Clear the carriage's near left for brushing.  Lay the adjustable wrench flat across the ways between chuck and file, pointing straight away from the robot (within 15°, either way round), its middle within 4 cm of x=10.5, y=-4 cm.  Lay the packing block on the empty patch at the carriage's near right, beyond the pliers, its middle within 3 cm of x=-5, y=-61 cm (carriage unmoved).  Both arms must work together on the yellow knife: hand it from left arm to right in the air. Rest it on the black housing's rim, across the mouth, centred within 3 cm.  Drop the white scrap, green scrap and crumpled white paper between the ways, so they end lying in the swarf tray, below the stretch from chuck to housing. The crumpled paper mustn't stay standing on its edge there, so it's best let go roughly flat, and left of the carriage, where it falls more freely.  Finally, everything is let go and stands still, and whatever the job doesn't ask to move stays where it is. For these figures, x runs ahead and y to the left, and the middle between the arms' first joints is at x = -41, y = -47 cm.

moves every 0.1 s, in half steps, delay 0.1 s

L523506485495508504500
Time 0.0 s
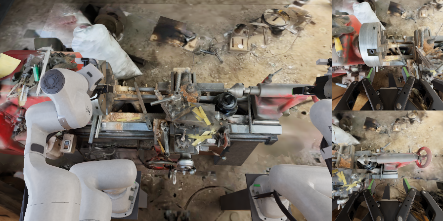C563 R644681365502586551600498499087e626642215 L424683370501587549600499499088e439642220

L548510468488514506500
L569514451483522510489
L582510443482526512489
L587504437483528513490
L563496449490520510500
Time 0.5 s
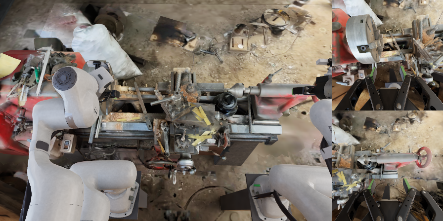C563 R644681365502586551600498499087e626642215 L433687365501592540599503490077e437642219

L563496449491520509494
L567498444489520509494
L577502437486524510494
L563498449490520507500
L566500449491520506500
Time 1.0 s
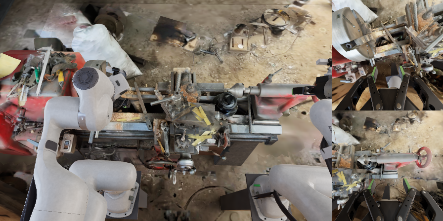C563 R644681365502586551600498499087e626642215 L445690356498595531597509476071e433644218

L568502446490520507500
L577506437487522508500
L563502449491518506500
L564502448491518506494
L567504444488520506494
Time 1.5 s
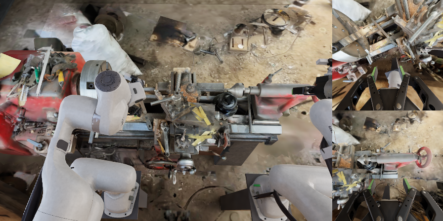C563 R644681365502586551600498499087e626642215 L457693347496597523592513462070e428645218

L576508439487522508494
L562504451488518506500
L566506452488518506500
L569510451485518507500
L579514444483520510500
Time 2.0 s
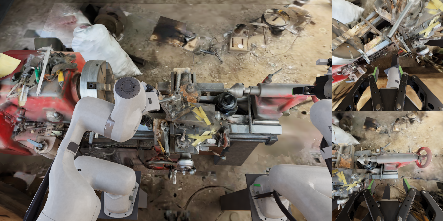C563 R644681365502586551600498499087e626642215 L467696339493598518586515451065e425645218

L566510456484516508500
L570512457484516508500
L575514453483516510500
L583516446482518512500
L569512456484514508500
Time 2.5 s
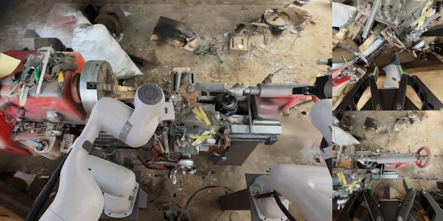C563 R644681365502586551600498499087e626642215 L479699331488598513577517439065e423641222

L571512455484514508500
L575516453483516510500
L583520446482518512500
L570514454485514511500
L573516456485516511500
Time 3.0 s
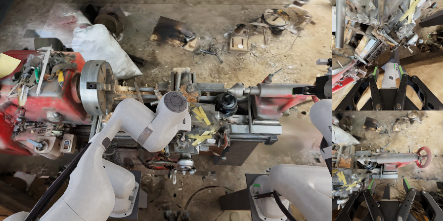C563 R644681365502586551600498499087e626642215 L492704322481598508567519428065e425634228

L579520458483516510500
L589524455482520512500
L573520463486514510500
L579524468486516510500
L584528472487518508500
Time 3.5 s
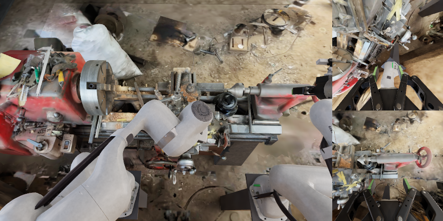C563 R644681365502586551600498499087e626642215 L503709316474596504555518419065e430627237

L595532474486522510500
L578526480488516506500
L580530491490516507500
L581534504491518509500
L589540510491522509500
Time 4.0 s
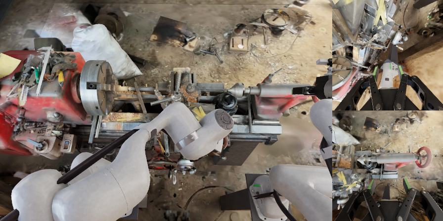C563 R644681365502586551600498499087e626642215 L514714311470595502544516412065e437621247

L575532509493516507500
L577536516491516506500
L579538524491518506500
L587546530491520506500
L573536522492514504500
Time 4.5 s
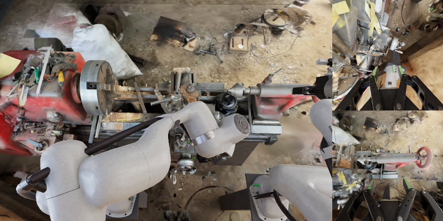C563 R644681365502586551600498499087e626642215 L527722313465594504528515405065e448617266

L577542523489514502500
L580546530489516502500
L586552534492518501500
L573544522490514500500
L574550523488512499500
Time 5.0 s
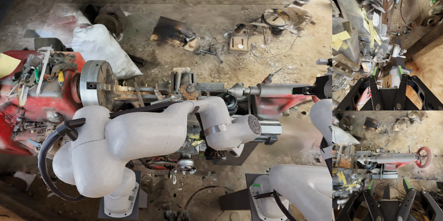C563 R644681365502586551600498499087e626642215 L537730318463593506517513402065e456617287

L573554528490514500500
L578558536492516501500
L565546526493512503500
L562550530493512503500
L557552538495512504500
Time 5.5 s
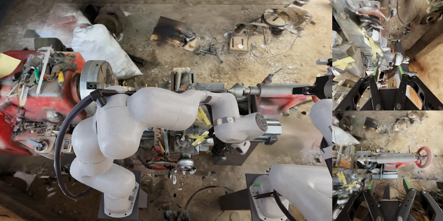C563 R644681365502586551600498499087e626642215 L548739324464593505506507400065e465624308

L560556547495514504500
L547542538495512504500
L545544540495512504500
L543540540495514504500
L540536541495516504500
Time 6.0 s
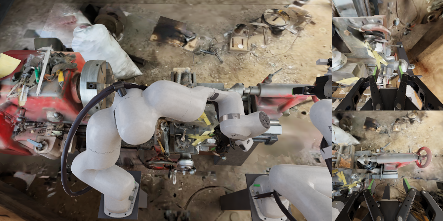C563 R644681365502586551600498499087e626642215 L556750331463593505499505400065e474634319

L537532538495514504500
L531526532497512505500
L526522529498510503500
L523516523498510503500
L520512520499510502500
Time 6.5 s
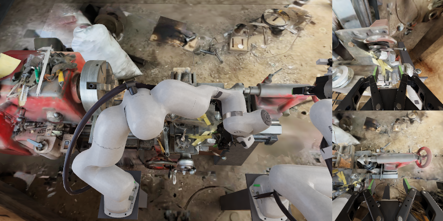C563 R644681365502586551600498499087e626642215 L561756336463593505494502400065e479640324

L518508520500508503500
L516508519500508503500
L516508519500508503500
L514508518499508502500
L511504515499506502500
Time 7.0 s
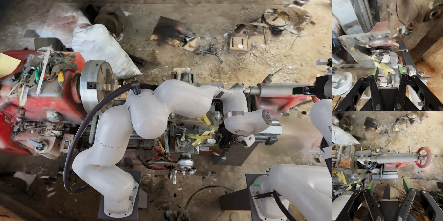C563 R644681365502586551600498499087e626642215 L563759338463593505491502400065e481643325

L509500511
L507498510
L506496509
L506496509
L504496508
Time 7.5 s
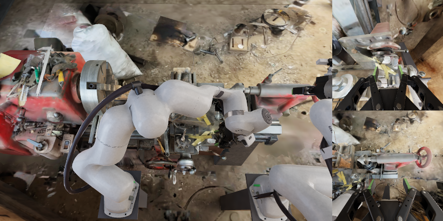C563 R644681365502586551600498499087e626642215 L564759339463593505491501400065e481644326

L505498506
L504500505
L502500501
hold
hold
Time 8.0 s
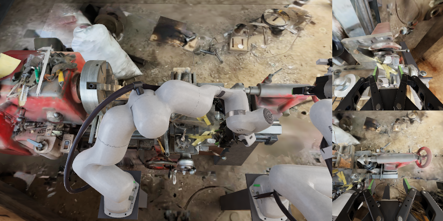C563 R644681365502586551600498499087e626642215 L564759339462592506489502401065e482645326

hold
hold
L496516502502500514489
L495532504505500528489
L500532500504500525490
L508542496503500524492
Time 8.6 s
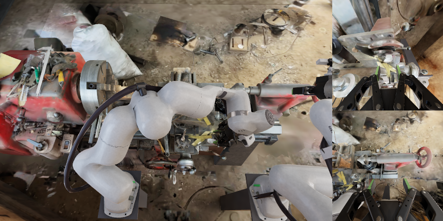C563 R644681365502586551600498499087e626642215 L562760340454588508488503401054e486648325

L508542496502498521493
L503536502500496520493
L504526505501496513500
L504520505501496508500
L501516506
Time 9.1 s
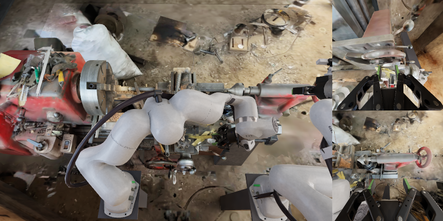C563 R644681365502586551600498499087e626642215 L562767340444582509488502401046e494658324

L499512504502498504500
L496512502
L494514501
L496512499
L497508500
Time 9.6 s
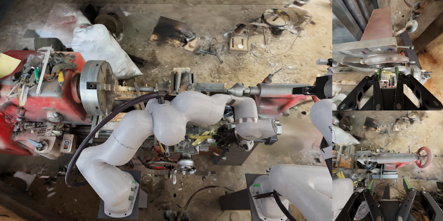C563 R644681365502586551600498499087e626642215 L561770340442581509488502401046e496660324

L500506500
L500506500
L500506500
L500506500
L500506500
L500506500
L500506500
L500506500
L500506500
L500506500
L500506500
L500506500
L500504497501498498492
L500504497501498498492
L500504497501498498485
L498504499501498498492
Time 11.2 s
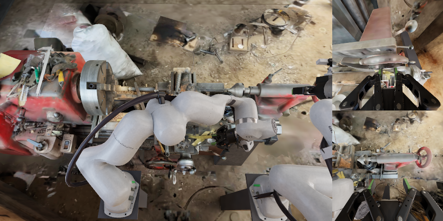C563 R644681365502586551600498499087e626642215 L561770340442581509488502401038e496660324

L498504499501498498486
L498504499501498498493
L497504500501498498471
L497504500501498498473
L497504500501498498474
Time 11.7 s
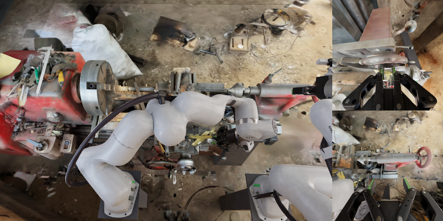C563 R644681365502586551600498499087e626642215 L561770340442581509488502401027e496660324

L497504500500498497474
L497504500
L497504500
L497504500
L497504500
L497504500
L497500493
L496496485
L497494480
L496494478
L495492472
L494492467498498499481
L491490464
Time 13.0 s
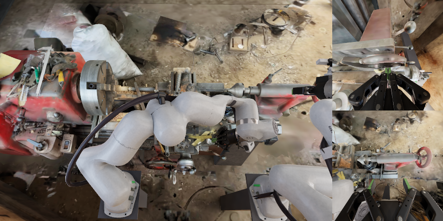C563 R644681365502586551600498499087e626642215 L562769339442581510488503401001e496660324

L491486464
L490486469
L490486473
L489486477
L488486479
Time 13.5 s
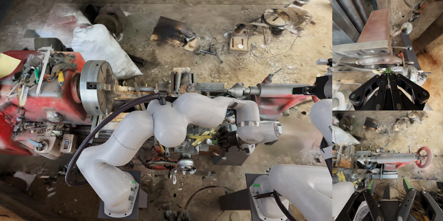C563 R644681365502586551600498499087e626642215 L562769337442581510488504401001e496659323

L488486479
L488486482
L493486490
L494486498
L498490503
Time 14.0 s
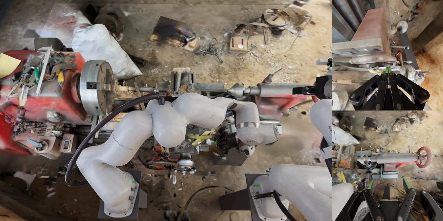C563 R644681365502586551600498499087e626642215 L561768334442581509489502401001e496658322

L499496504
hold
L503504500
L504504498
L504504498
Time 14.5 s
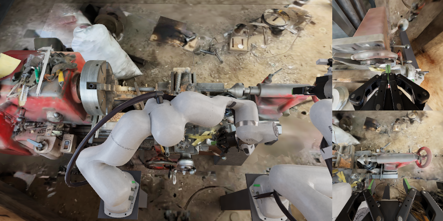C563 R644681365502586551600498499087e626642215 L560767334442581508489502401001e494656323

L504504498
L503504500
L503504500
L503504500
L503504500
L512486501497502490514
L518470503497502480500
L517462507496502478520
L505452513497502476507
L494454515498502482524
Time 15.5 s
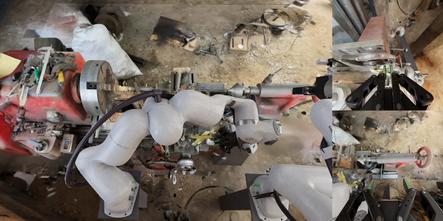C563 R644681365502586551600498499087e626642215 L565766334449586507490501401018e493655323

L488460516499504484518
L486468512499506487533
L489474509499506487519
L488480506500506490522
L487480508499504492509
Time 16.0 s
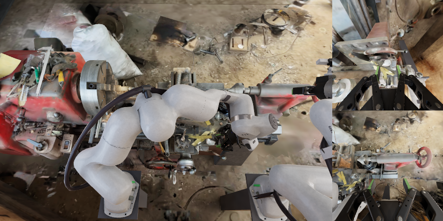C563 R644681365502586551600498499087e626642215 L566761336459591506490502401056e487648324

L487482508499504494510
L489482509
L490484507
L489484505
L489486505
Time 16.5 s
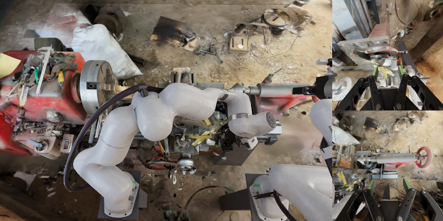C563 R644681365502586551600498499087e626642215 L566761336461592506490502400066e485646324

L489486505
L491486506
L492488504
L496494502
hold
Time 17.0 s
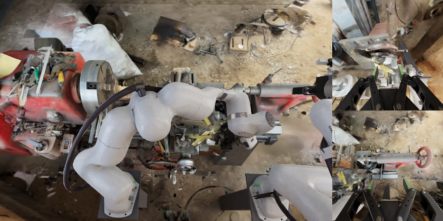C563 R644681365502586551600498499087e626642215 L565759337462592506489502401066e483644324

hold
L503504500
L503504500
L504502501
L504502501
L504502501
L504502501
L504502501
L504502501
L501504498500512503500
L499506494501522506500
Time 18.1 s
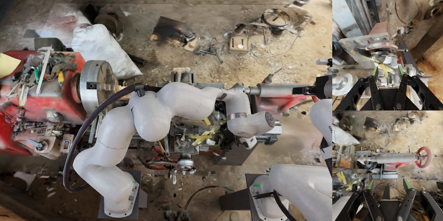C563 R644681365502586551600498499087e626642215 L564758337462592506488502401066e483644323

L494508491504536508495
L490510490509544511495
L486512492512550514493
L483510493512552514500
L482508497515552513495
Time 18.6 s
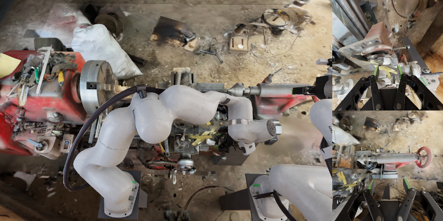C563 R644681365502586551600498499087e626642215 L564760334460591515467501406060e484644321

L479506502515552513500
L477512508518548513500
L475518511520546514500
L476522517520536514500
L480526520518528513500
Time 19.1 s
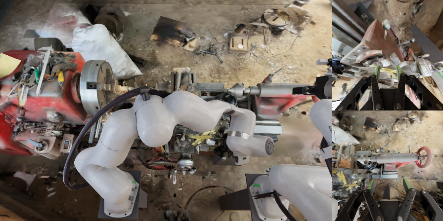C563 R644681365502586551600498499087e626642215 L561764333460586531442502418056e486644319

L487520522516520509500
L491518523513514507500
L492516521509508504500
L495516521508506503500
L495516521507506500500
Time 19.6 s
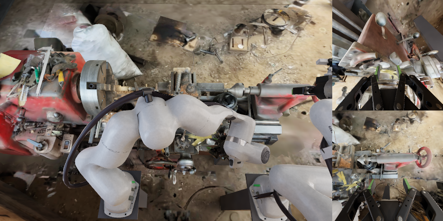C563 R644681365502586551600498499087e626642215 L557768335458582538436503423056e488644318

L496518519507506500500
L498516516506506499500
L497516515506506499500
L498516516506506499500
L500514514506506499500
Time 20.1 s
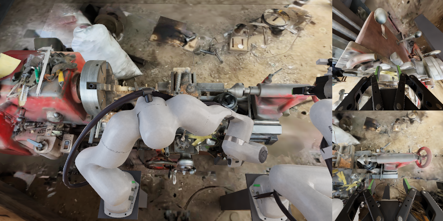C563 R644681365502586551600498499087e626642215 L556770336458582539435503424056e488644318

L501510513506504499500
L502510511506504499500
L502510511506504499500
L502510511506504499500
L502510511506504499500
L500510507
L500506503
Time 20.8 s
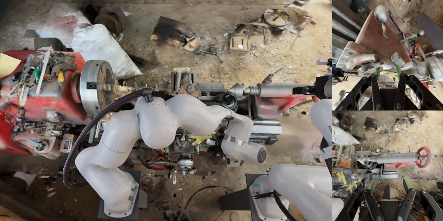C563 R644681365502586551600498499087e626642215 L556771337459581541434504425056e488645318

L500504500
L500504500
L498504499
L500504497
L498504499
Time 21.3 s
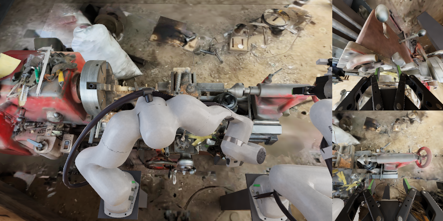C563 R644681365502586551600498499087e626642215 L556771338459581542434505425056e488645318

L498504499
L498504499
L498504499
L498504499
L498504499
L497504493
L494504488
L492504484
L488504479
L486504475
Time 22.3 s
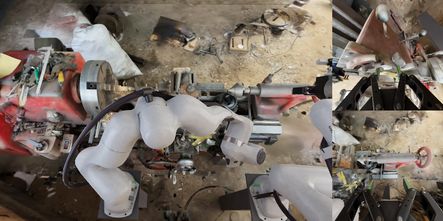C563 R644681365502586551600498499087e626642215 L556771338459581542434506425056e488645318

L482504470
L482504470
L484504471
L484504474
L484504474
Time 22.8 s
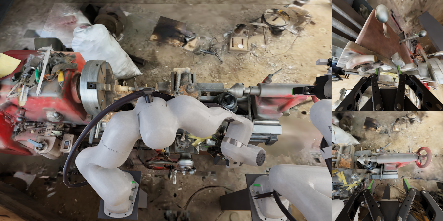C563 R644681365502586551600498499087e626642215 L556771337460581543434507425056e488645318

L485504477
L485504477
L485504477
L485504477
L485504477
L485504477
L485504477
L485504477
L485504477
L490504480
L493502485
L498502489
L502502494
L502502494
L504500498
L507498500
L507498500
L507498500
L507498500
L507498500
L507498500
L507498500
L507498500
L507498500
L507498500
L507498500
L507498500
L507498500
L507498500
L511498498
L513496495
L512496497
L513496495
L513496495
L512496497
L513496495
L513496495
L512496497
L512496497
L513496495
L512496497
L513496495
L513496495
L513496495
L515490496
L516486494
L516486494
L516486494
L516486494
L515486493
L512486497
L506486499
L500486503
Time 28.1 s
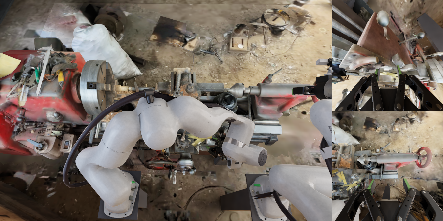C563 R644681365502586551600498499087e626642215 L558771336460582542434506425056e489645318

L496490502
L493492503
L494494501
L496496499
L497496500
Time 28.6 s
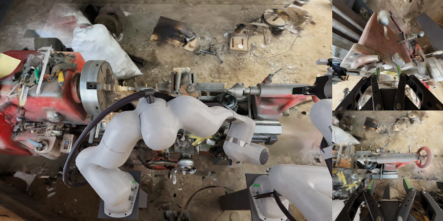C563 R644681365502586551600498499087e626642215 L558770336459581541434505425056e489645317

L498496499
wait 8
L493502503
L490506503
L490508503
L490508503
L488508499
L488508496
L486508492
L485506487
L484504484
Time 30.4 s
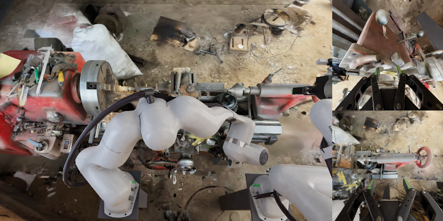C563 R644681365502586551600498499087e626642215 L558770336458581541434504425056e489645317

L484504481
L485502480
L487502481
L489502485
L491502489
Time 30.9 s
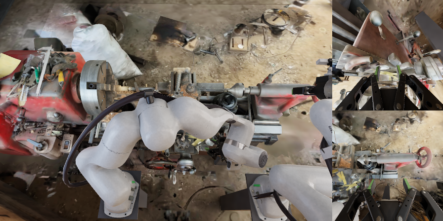C563 R644681365502586551600498499087e626642215 L556770333458581541433503426056e489644317

L493504493
L493504495
L496506495
L496504495
L498504499
